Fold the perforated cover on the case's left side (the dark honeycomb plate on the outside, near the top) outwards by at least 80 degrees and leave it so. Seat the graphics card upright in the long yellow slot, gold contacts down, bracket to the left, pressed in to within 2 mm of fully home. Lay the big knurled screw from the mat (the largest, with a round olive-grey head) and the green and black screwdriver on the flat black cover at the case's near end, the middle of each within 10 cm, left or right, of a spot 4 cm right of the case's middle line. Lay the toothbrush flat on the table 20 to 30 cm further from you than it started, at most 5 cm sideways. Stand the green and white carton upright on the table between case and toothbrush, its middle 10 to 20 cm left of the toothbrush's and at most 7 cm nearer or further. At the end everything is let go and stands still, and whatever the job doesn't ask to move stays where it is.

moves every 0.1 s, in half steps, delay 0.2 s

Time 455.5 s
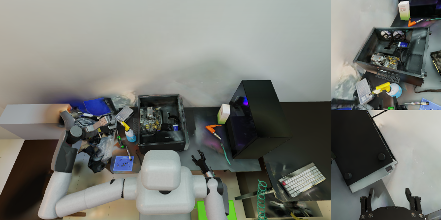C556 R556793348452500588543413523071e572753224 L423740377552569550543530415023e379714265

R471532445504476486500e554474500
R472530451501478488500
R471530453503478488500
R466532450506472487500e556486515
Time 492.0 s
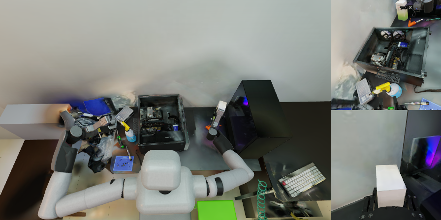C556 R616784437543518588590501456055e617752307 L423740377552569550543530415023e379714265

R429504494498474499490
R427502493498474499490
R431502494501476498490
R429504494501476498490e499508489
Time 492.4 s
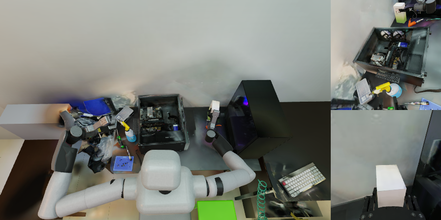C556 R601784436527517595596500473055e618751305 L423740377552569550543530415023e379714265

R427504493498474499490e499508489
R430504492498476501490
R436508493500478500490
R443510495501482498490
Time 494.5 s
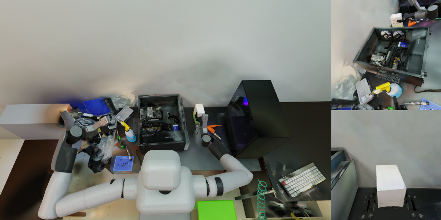C556 R577792435499518598600499501055e616755304 L423740377552569550543530415023e379714265

hold
R498502499500498500517
R498502499500498500517
R501502498500500500513
hold
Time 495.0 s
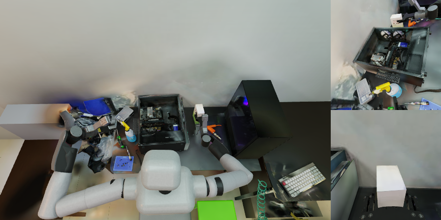C556 R576792435498517598600499502067e616755304 L423740377552569550543530415023e379714265

hold
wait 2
R502498478
R502494461
R501496457
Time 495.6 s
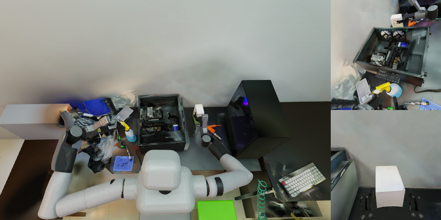C556 R577792434498517599600499502070e616754303 L423740377552569550543530415023e379714265

R501498473
R499498479
R499496479
R499496479
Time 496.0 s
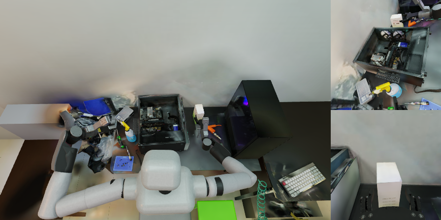C556 R577791428498517598600499502070e619751300 L423740377552569550543530415023e379714265

R501498482
R502498484
R502498486
R500498485
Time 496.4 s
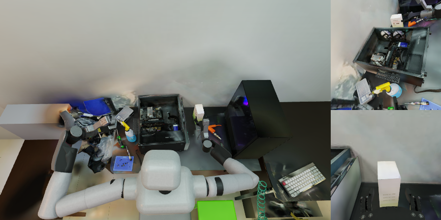C556 R577791424498517598600499502070e621749298 L423740377552569550543530415023e379714265

R500498485
R500498492
hold
hold
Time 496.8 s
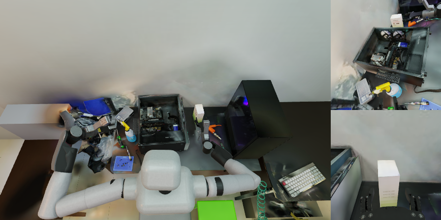C556 R577790422498517598600499502070e622748297 L423740377552569550543530415023e379714265

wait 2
R508506471492500498500
R515512442486500496500
R519516430483498493500
R524526434479498492500
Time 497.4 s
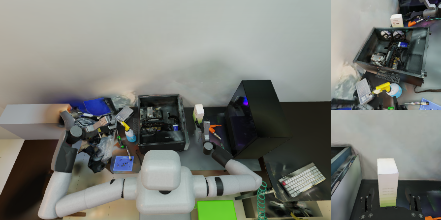C556 R578791416499522598600498502070e624743295 L423740377552569550543530415023e379714265

R531534438473500493500
R528530449477500494500
R531526454477500494491
R538534450470500494491
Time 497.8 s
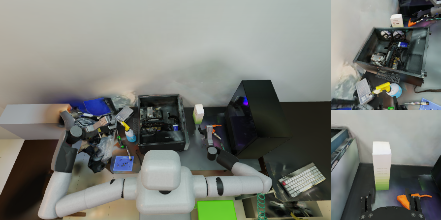C556 R584796405500537593600495502070e628731291 L423740377552569550543530415023e379714265

R533524461477500494493
R538522465479502494490
R544526458474502497491
R542520466478502498494
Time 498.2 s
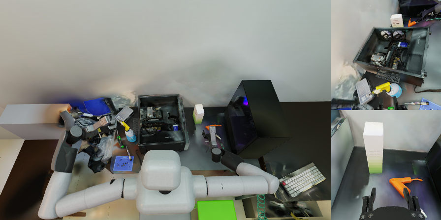C556 R591802396502553585600492502059e630720289 L423740377552569550543530415023e379714265

R541516461478502498490
R544518452475504500491
R545512454478504498494
R539510448478502498490
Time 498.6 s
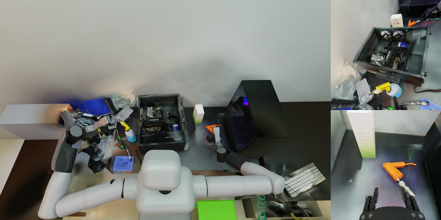C556 R599806388504567574600493501046e630710287 L423740377552569550543530415023e379714265

R537510439477500500491
R538510436475500500494
R536510433476500498491
R531508432478498498492e482440499
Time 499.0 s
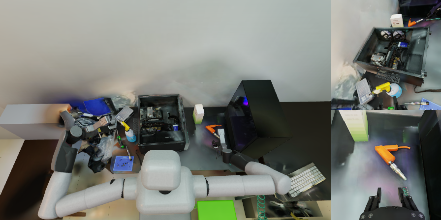C556 R607809376505578562600493501036e628698286 L423740377552569550543530415023e379714265

R530510427478498498494e482446499
R521508454486500496500
R520512458486500498500
R523516446482498499500
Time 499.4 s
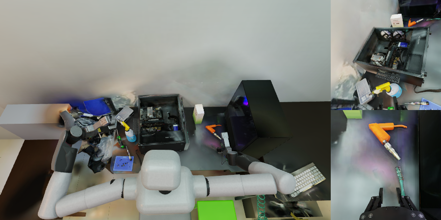C556 R612810364505586551600492503028e625689285 L423740377552569550543530415023e379714265

R531516440480498499500
R523512459486500498500
R525518476492500498500e506510487
R523524483494500500500e510522486
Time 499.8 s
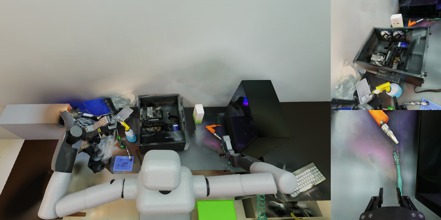C556 R616813354505591541600492505028e624686285 L423740377552569550543530415023e379714265

R519522493496500501500
R516516496
R514514493496500501500
R510514492
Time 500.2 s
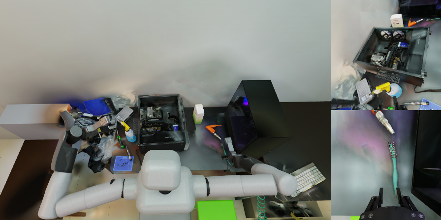C556 R620817352505592538599492506028e625688284 L423740377552569550543530415023e379714265

R509512496
R507512496498500499500
R510512492e505514491
R508512494496500501500e505514489
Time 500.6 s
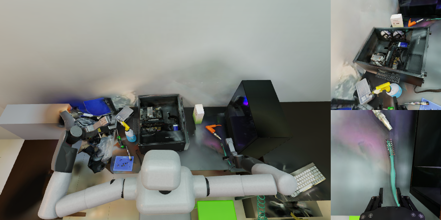C556 R622819351505593536600492506028e626689284 L423740377552569550543530415023e379714265

R504504501
R501500504
hold
hold
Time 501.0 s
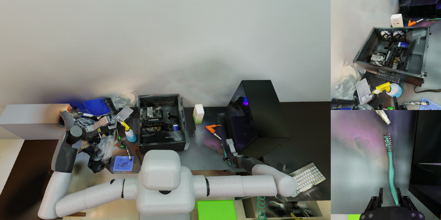C556 R623821349505594534600492506028e626691283 L423740377552569550543530415023e379714265

hold
R501504504
R503510505502498501500
R503512503
R504514501
R504516501
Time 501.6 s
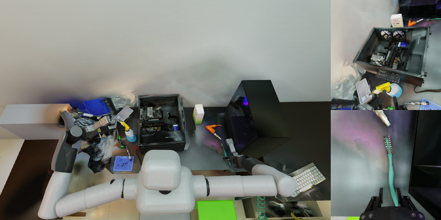C556 R623822351505594535599492507028e627692283 L423740377552569550543530415023e379714265

R504514501
R502512501
R501514502
R501514504500498500500
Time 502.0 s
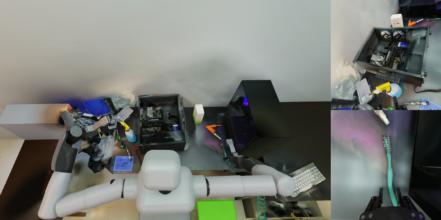C556 R624824351505594535599493507028e627695284 L423740377552569550543530415023e379714265

R501514504
R501514502
R501512502
R501512502
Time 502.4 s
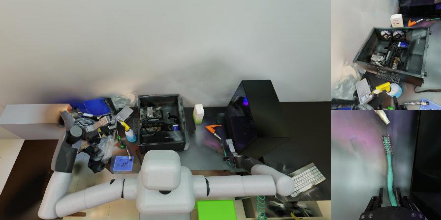C556 R624827352504594535599493508028e628697285 L423740377552569550543530415023e379714265

R498514499
R497514497
R501512498
R500500500
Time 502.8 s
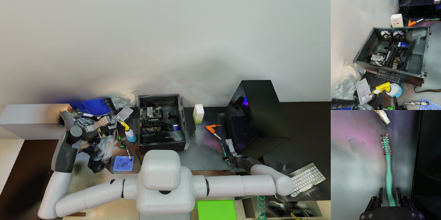C556 R624828353504593535599493508028e629699285 L423740377552569550543530415023e379714265

R500500500
hold
hold
R501504498502500501494
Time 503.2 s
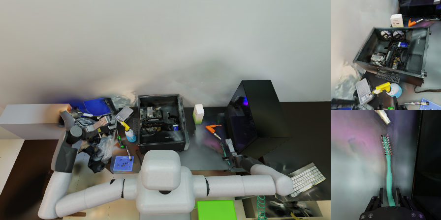C556 R624828353504594535599493508027e629699285 L423740377552569550543530415023e379714265

R500506494502500501494
R500506492500500500488
R500504494498500499488
R502504494498500499489
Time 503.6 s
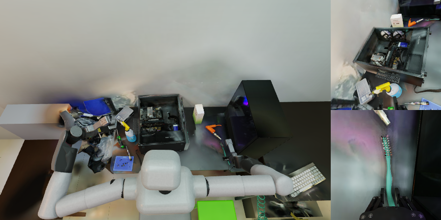C556 R624829353504593536599493508020e629700285 L423740377552569550543530415023e379714265

R501502496498500499492
R499502498500500500493
R501502498500500500495
R501502498500500500495
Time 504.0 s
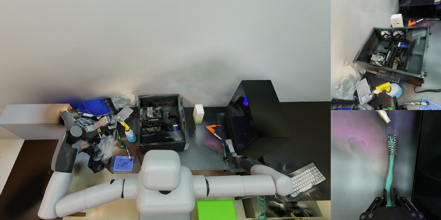C556 R624829353504593536599493508012e629699285 L423740377552569550543530415023e379714265

R490466497498500499504
R485432496
R491444504
R499478504
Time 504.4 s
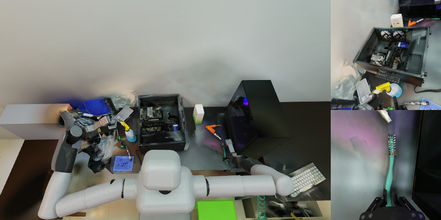C556 R623823352504594534599493507012e628697284 L423740377552569550543530415023e379714265

hold
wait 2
R472474513507510504500
R444448524514522508500
R438448537518528509500
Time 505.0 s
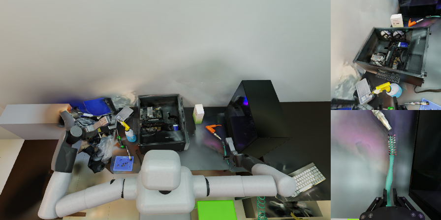C556 R621819353505593536600493504012e627692283 L423740377552569550543530415023e379714265

R449460544518530509500
R455472554518530511500
R456478557517530513500
R460484564517530513500
